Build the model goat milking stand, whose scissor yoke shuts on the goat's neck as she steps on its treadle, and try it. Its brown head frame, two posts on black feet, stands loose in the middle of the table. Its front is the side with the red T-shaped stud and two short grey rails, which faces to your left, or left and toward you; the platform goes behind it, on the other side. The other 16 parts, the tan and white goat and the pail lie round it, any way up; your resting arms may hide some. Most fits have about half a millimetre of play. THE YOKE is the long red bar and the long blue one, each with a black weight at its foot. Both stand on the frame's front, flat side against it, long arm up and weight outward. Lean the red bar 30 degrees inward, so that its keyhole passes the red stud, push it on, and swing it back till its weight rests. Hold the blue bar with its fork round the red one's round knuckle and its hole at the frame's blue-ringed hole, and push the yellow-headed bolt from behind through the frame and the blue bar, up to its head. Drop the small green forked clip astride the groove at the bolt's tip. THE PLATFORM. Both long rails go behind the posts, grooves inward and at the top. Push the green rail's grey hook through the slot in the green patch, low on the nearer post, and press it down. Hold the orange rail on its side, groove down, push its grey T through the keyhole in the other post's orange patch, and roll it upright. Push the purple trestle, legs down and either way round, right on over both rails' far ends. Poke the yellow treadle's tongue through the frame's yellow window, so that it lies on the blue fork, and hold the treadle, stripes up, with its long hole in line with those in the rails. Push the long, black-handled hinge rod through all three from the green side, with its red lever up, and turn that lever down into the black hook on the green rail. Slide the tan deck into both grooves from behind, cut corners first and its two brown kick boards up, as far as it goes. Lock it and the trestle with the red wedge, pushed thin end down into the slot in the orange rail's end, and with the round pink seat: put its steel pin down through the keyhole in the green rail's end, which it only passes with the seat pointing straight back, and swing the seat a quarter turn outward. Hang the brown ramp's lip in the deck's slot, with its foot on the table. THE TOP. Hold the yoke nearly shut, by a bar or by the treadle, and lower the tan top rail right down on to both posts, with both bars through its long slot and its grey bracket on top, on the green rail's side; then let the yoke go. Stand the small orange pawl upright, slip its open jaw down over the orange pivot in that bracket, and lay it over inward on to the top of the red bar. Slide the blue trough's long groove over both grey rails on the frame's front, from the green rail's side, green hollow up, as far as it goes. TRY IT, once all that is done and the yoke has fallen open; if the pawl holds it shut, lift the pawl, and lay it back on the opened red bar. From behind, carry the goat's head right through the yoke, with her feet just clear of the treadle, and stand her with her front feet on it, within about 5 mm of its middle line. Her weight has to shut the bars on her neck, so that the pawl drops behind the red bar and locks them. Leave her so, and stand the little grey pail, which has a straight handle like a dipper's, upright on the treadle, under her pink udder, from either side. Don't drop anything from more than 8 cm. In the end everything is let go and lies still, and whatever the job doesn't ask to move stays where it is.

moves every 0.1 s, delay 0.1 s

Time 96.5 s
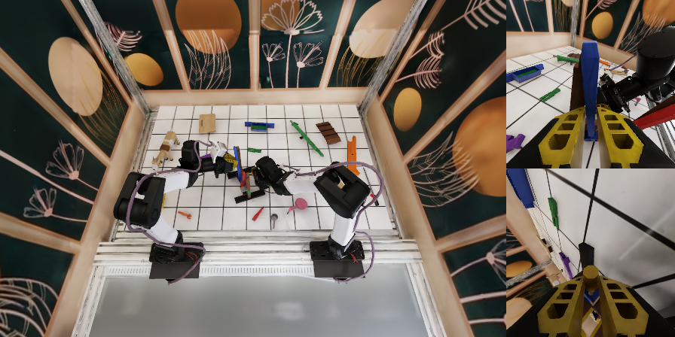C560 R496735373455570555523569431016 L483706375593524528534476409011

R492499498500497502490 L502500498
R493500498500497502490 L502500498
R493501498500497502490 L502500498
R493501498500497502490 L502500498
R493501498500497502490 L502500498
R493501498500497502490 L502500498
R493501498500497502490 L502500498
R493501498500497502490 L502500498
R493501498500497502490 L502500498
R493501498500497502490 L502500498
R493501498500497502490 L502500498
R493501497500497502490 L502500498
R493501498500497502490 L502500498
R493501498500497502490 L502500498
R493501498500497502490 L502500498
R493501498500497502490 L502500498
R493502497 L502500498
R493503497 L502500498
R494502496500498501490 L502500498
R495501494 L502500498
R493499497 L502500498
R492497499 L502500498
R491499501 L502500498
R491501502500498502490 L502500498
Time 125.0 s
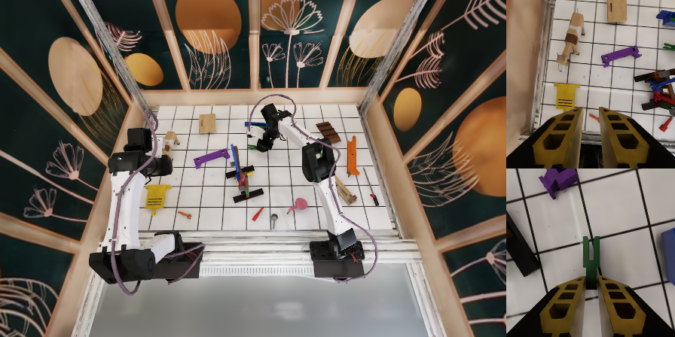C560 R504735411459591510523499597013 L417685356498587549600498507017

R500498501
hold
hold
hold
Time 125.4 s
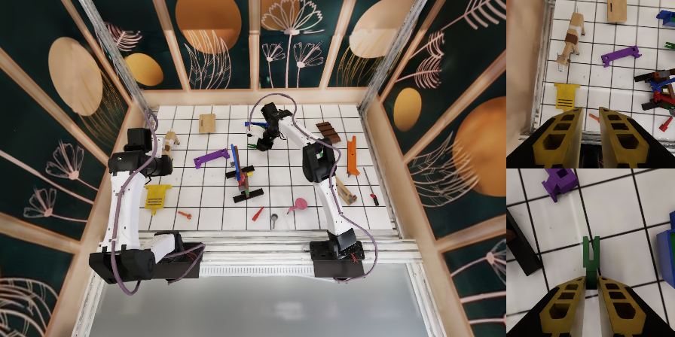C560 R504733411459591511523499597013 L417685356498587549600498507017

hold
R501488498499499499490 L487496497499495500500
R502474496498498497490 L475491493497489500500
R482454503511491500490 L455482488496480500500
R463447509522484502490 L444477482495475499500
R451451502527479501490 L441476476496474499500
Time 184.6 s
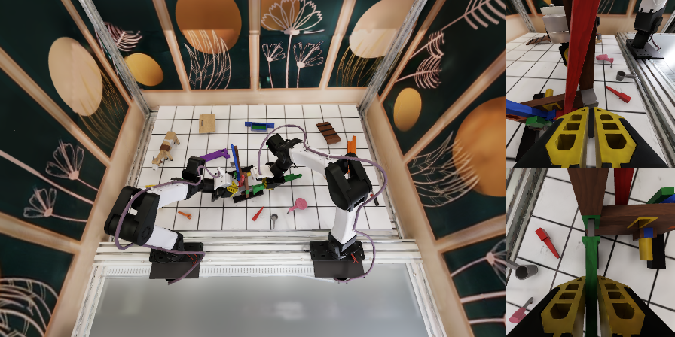C560 R508728357455588484469501595012 L483718349591541504504500400004

R504501504
R503501503501500501490
R502501503
R501501502
R502501501
R502501501
R502501501
R502501501
R502501501
R502501501
R502501501
R502501501
R502501501
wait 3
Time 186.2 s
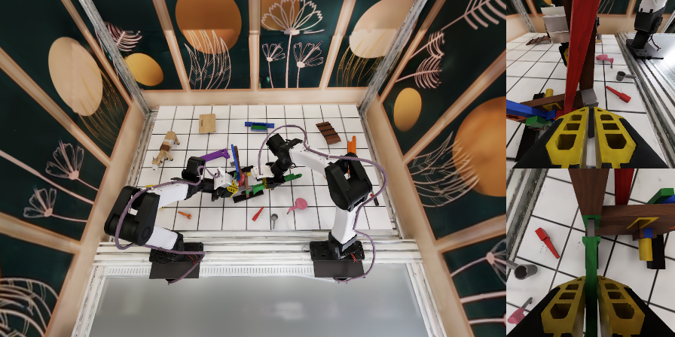C560 R508729358454588484469501595012 L483718349591541504504500400004

hold
hold
R497500499
R494500497501500498490
R494500498
R494500498
R494500498
R494500499
R495500499
R495500499
R495500499
R495500499
R495500499
R495500499
R495500499
R495500499
R495500499
R497500499
R499500500
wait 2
R499500499
R500499498500500499490
R499499499
R498498501
R498499501
R497500502501500499490
R498501501
R498501499
R499500498
R499499498
R499499499
R498499500
R498499500
R498500500
R497500500
R495500499
R496500499
R496500499
R496500499
R496500499
R496500499
R496500499
R496500499
R496500499
R496500499
R496500499
R496500499
R496500499
R496500499
R499500500
R502500500500499499490
R504500501
R507500502
R506500502
R506500503500500499490
R505500503
R504500503
R503500502
R502500501
R502500501
R502500501
R502500501
R502500501
R502500501
R502500501
R502500502
R501500502
R501500502
R501500502
R501500502
R501500502
hold
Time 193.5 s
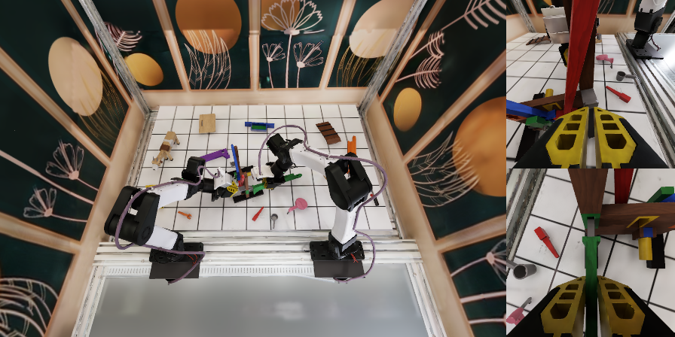C560 R508729358455588485469500595012 L483718349591541504504500400004

R500498500
R499497500
R500498500
R500498499
hold
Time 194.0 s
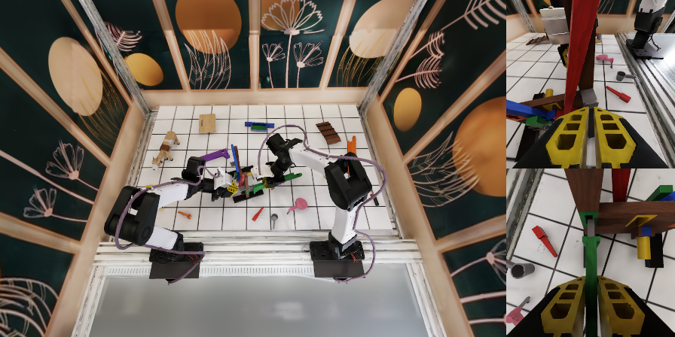C560 R508729358455588485469500595012 L483718349591541504504500400004

R500499498
R500499497
R501499496
R500499495498500500490
R501499495
R501499495
R501499496
R501499496
R501499496
R501499497
R500499497
R500499497
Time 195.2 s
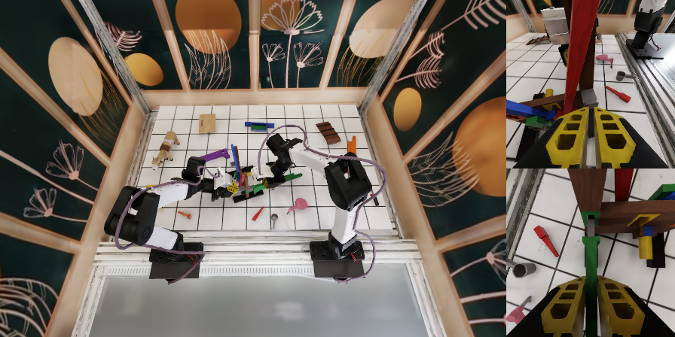C560 R509729358455588485469501595012 L483718349591541504504500400004

R500499498
hold
hold
R500500500
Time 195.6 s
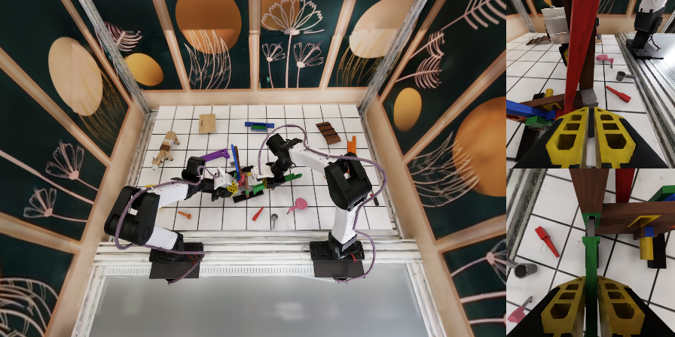C560 R508729357455588484469501595012 L483718349591541504504500400004

R500500500501501500490
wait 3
R499498502
R499498502
R499497502
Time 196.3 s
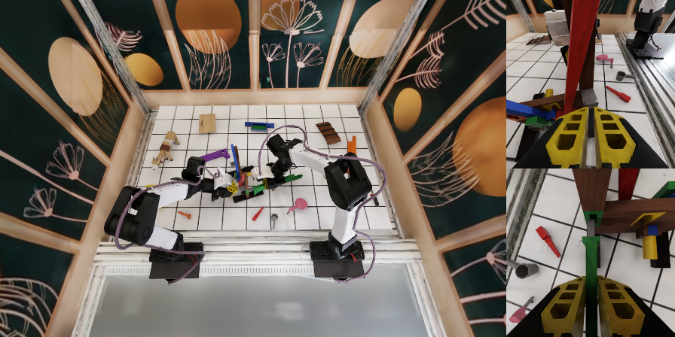C560 R509729357456588483469502595012 L483718349591541504504500400004

R499497502
R498498503
R498499503
R499501502
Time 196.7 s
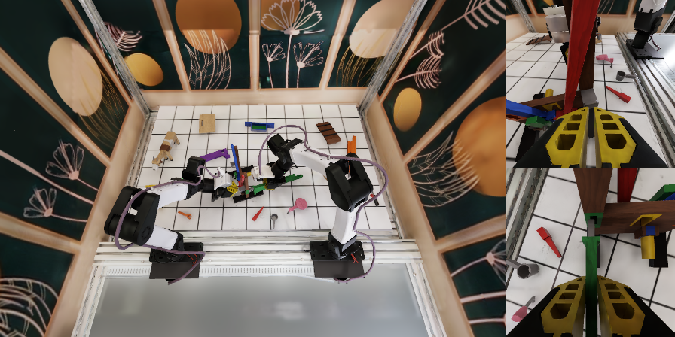C560 R509728357455588484470502595012 L483718349591541504504500400004

hold
hold
hold
hold
hold
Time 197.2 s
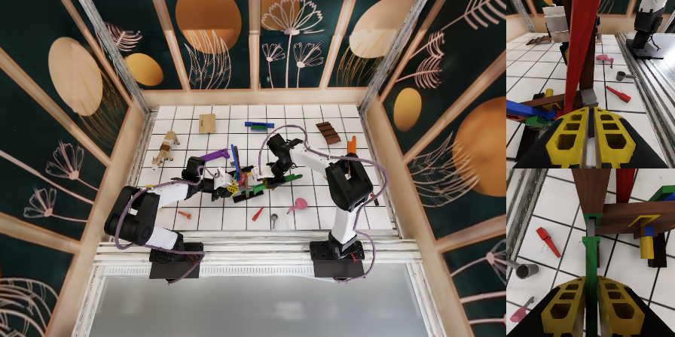C560 R509728357455588484469501595012 L483718349591541504504500400004

R500501501
R499501501
hold
R499500502
R500500502
R500500502
R500500502
R500500502
R500500502
R499500502
R499500502
R499500502
R499500502
R499500502
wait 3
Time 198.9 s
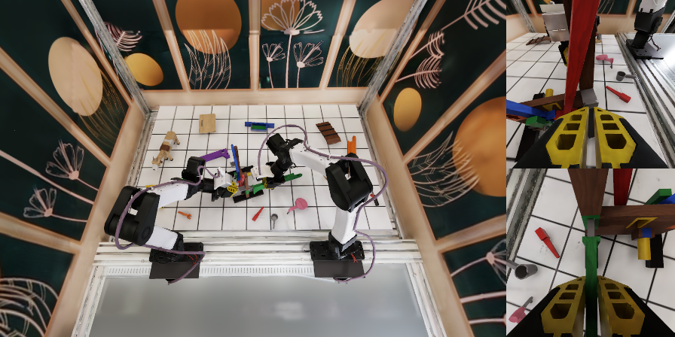C560 R508728358455588485469500595012 L483718349591541504504500400004

hold
R496502499
R492502497499499500490
R493503497
R493503497
R494502497
R495502498
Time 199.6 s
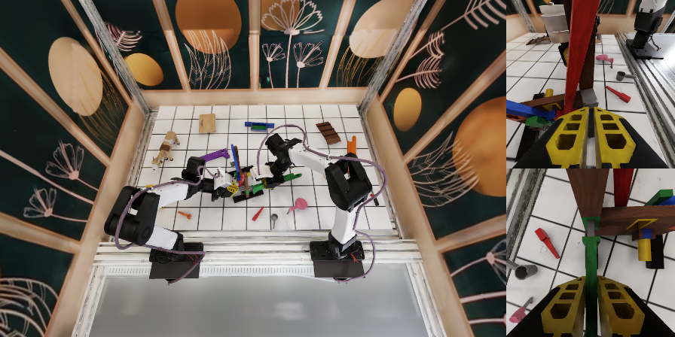C560 R508728358456588485469501595012 L483718349591541504504500400004

R495502498
R495502497
R495502498
R495502498
R495502498
R495502498
R495502498
R495502498
R495502498
R495502498
R494502498
R494502497499500502490
R495501497
R494501498
R494501498
R493502499
R493502499499500503490
R494503498499500503490
R494503497
R494502498
R494502498
R494502498
R494502498
R494502498
R494502498
R494502498
R494502498
R494502498
R494502498
R494502498
R494502498
R494502498
R494502498
R494502498
R498502498
R502502499499499503490
R505502500499499503490
R508502502
R508502502
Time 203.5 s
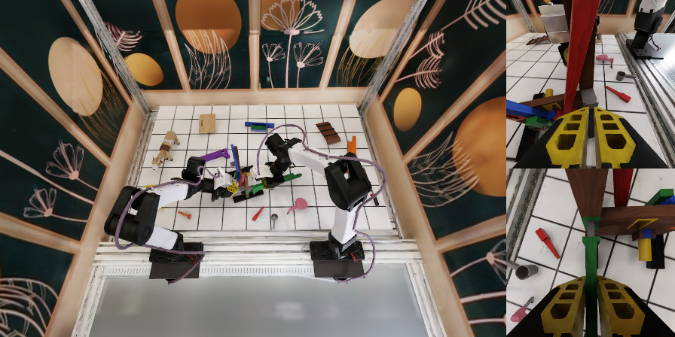C560 R508728358456588485469501595012 L483718349591541504504500400004

R506502501499500503490
R505502500
R504502500
R503502500
R502502499
R503502499
R504502500
R504502500
R504502500
R504502500
R503502499
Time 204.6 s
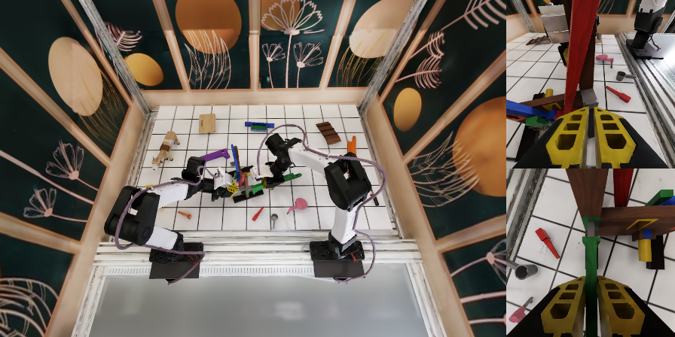C560 R508728358455588484469501595012 L483718349591541504504500400004

R502501499
R502500500
R503500500
R503499500
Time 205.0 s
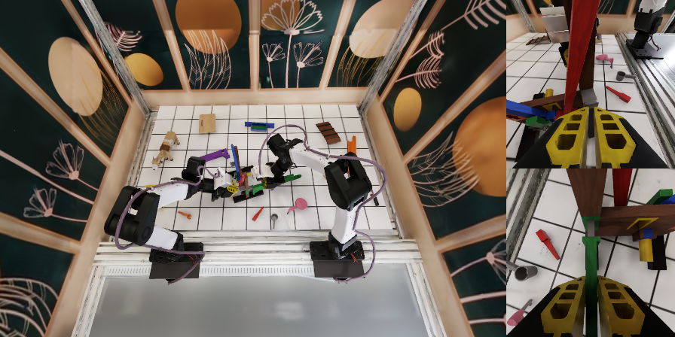C560 R508729357453587483469502595012 L483718349591541504504500400004

R502499500
R502499500
R502499500
R503499500
R503499501
R499499499501500498490
R496499498501500497490
R497499499501500497490
R497499499
R497499499
R497499499
R497499499
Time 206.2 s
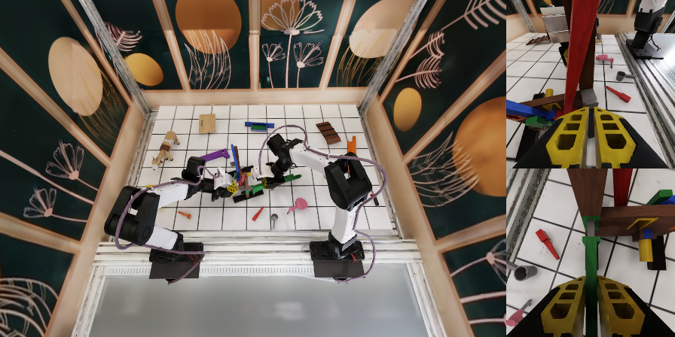C560 R508729357453586483469501595012 L483718349591541504504500400004

R497499499
R497499499
R497500500
R496500500
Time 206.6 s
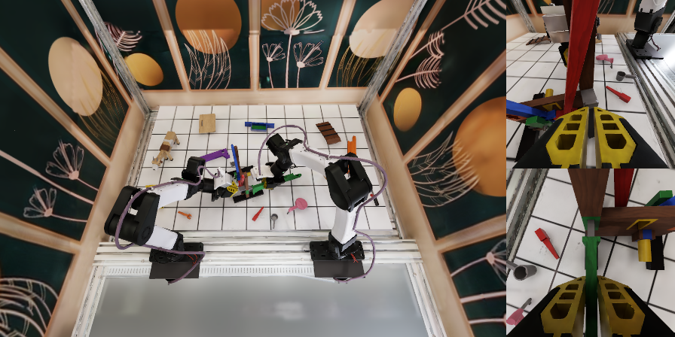C560 R508728358454588485469500595012 L483718349591541504504500400004

R496500500
R496500500
R497500500
R497500500
R496500499
R496501499
R497501497
R497501497
R496500497
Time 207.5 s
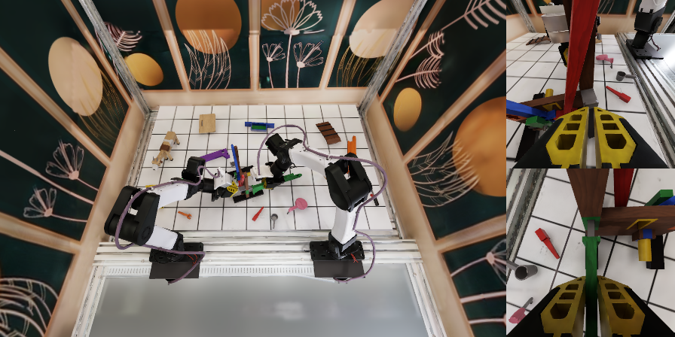C560 R508728357455588485469501595012 L483718349591541504504500400004

R495500498
R495501499499500501490
R494502499
R495502498
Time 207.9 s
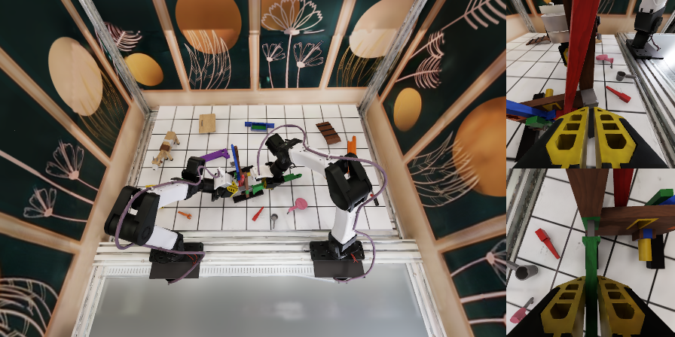C560 R508728357455588485470501595012 L483718349591541504504500400004

R495502497
R495502498
R495502498
R495502498
R495502498
R495502498
R495502498
R495502498
R495502498
R495502498
R495502498
R495502498
R495502498
R495502498
R495502498
R495502498
R498502499
R502502500499498502490
R505502501
R508502503
R507502503499499502490
R506502503
R504502502
R503502502
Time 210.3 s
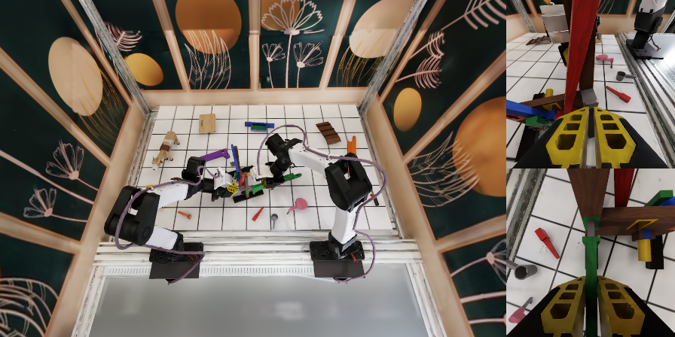C560 R508728358455588485469500595012 L483718349591541504504500400004

R502502501
R502502500
R502502501
R503502501
R503502501
R503502501
R503502501
R502502500
R502502500
R502502499
R501502499
R501502498
R500502498
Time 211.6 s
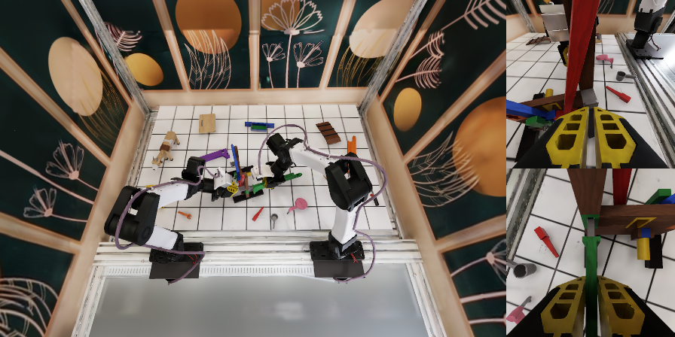C560 R508728358455588485468500595012 L483718349591541504504500400004

R500501498
hold
hold
hold
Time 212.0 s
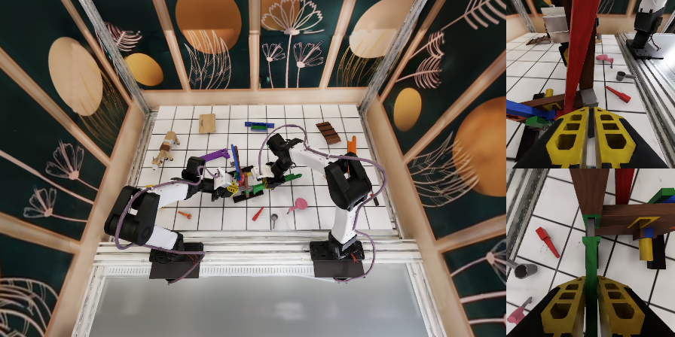C560 R508729358454587484468501595012 L483718349591541504504500400004

R501500501500501499490
R502500501501502498490
R501500501
hold
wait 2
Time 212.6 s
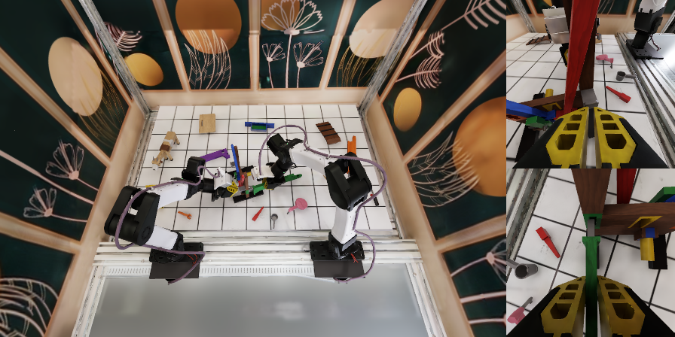C560 R508729357454587483468501595012 L483718349591541504504500400004

hold
hold
hold
hold
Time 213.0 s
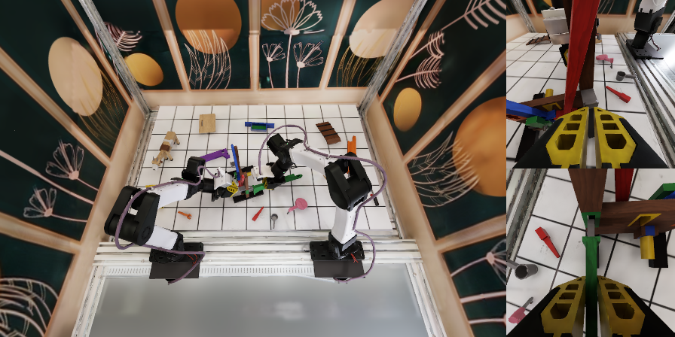C560 R509729358455588484470502595012 L483718349591541504504500400004

R500498501
R500498501
R499498500
R499497500
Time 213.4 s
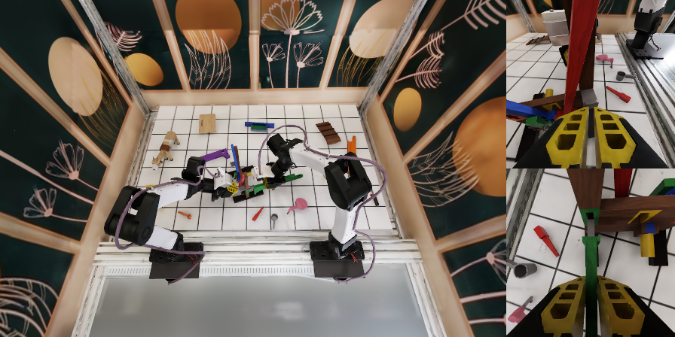C560 R509729358456588484470502595012 L483718349591541504504500400004

R499497500
R499497500
R499498500
R499497500500499501490
R498496499
R497496499500498502490
R496495500501498502490
R496495501501498502490
R496495501
R496495501501498502490
R496495501501498502490
R496495501501498502490
R496495501
R496495501
R497496500
R497497499
R498498498
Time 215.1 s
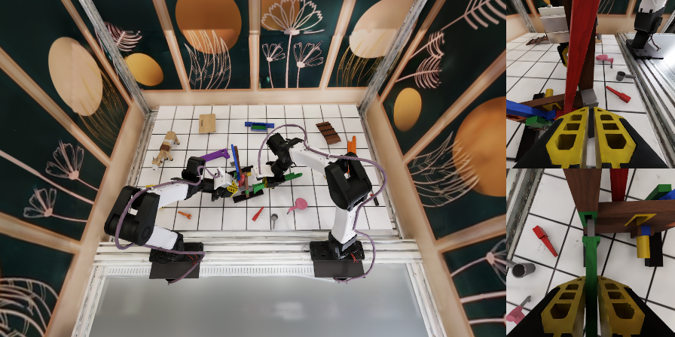C560 R509729359455588485469500595012 L483718349591541504504500400004

R498498498
hold
hold
hold
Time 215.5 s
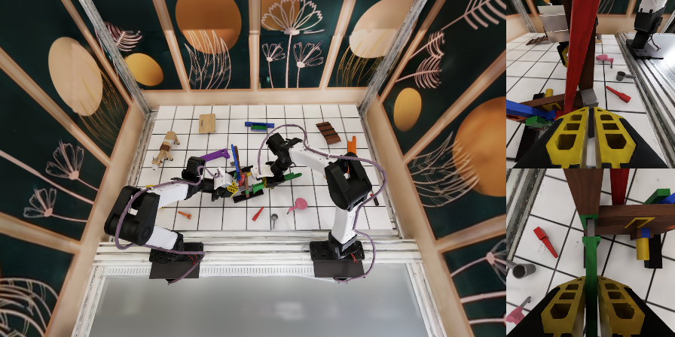C560 R508728358455588485469500595012 L483718349591541504504500400004

hold
R501500499
R502500498499501499490
R502501498
R502501497
R502501497
R502501497
R502501497
R502501497
R502501497
R502501497
R502502497
R502503497
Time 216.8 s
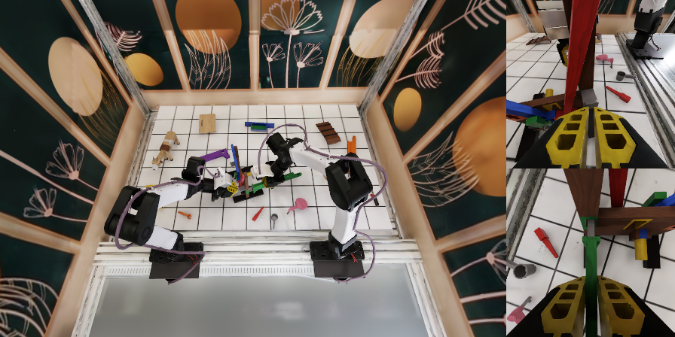C560 R508728358454588485469500595012 L483718349591541504504500400004

R502504497
R502504498
R501504498
R501503499
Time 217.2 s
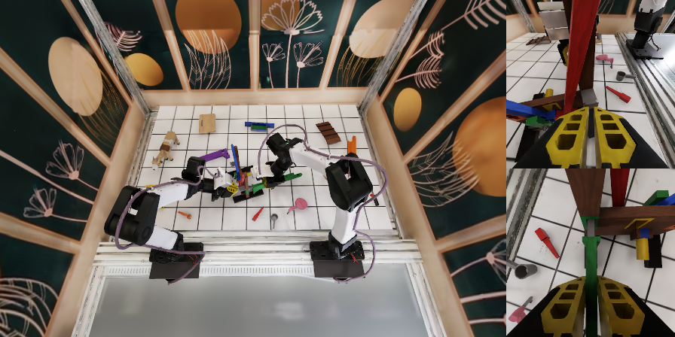C560 R508728358455588485469500595012 L483718349591541504504500400004

R501502499
R501502499
hold
R501502501
R501502501
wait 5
R497502499
R494502498499500500490
R494502498
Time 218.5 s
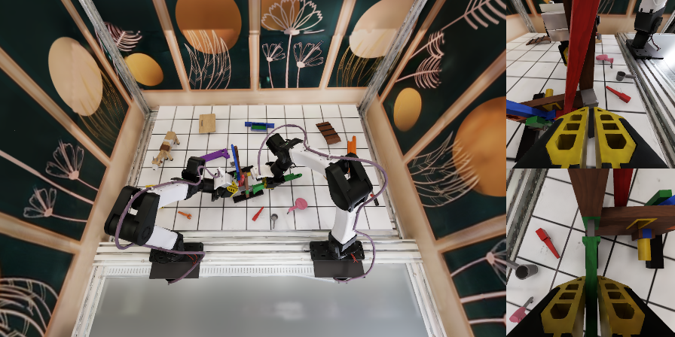C560 R508728358455588485469501595012 L483718349591541504504500400004

R494502498
R494502499
R495502499
R495502499
R495502499
R495502499
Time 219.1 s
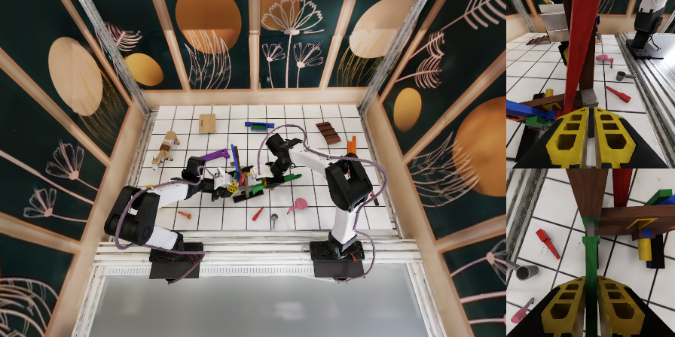C560 R508728357455588485470501595012 L483718349591541504504500400004

R495502499
R496502500
R496501500
R497501500
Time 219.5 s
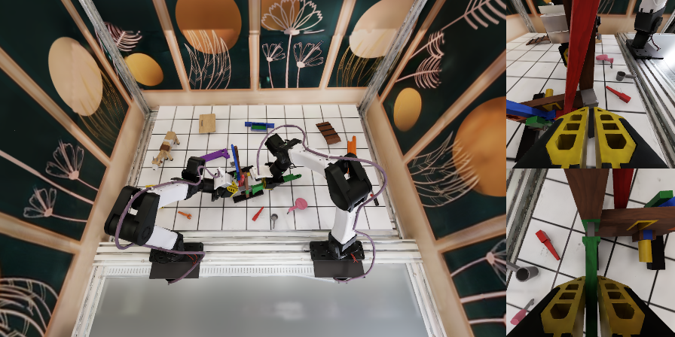C560 R507728357455588485470501595012 L483718349591541504504500400004

R498501500
R498501500
R498501500
R498501500
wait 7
R497501500
R496501500500500502490
R493501499
R490501498
R488501495
R486501494
R486501494
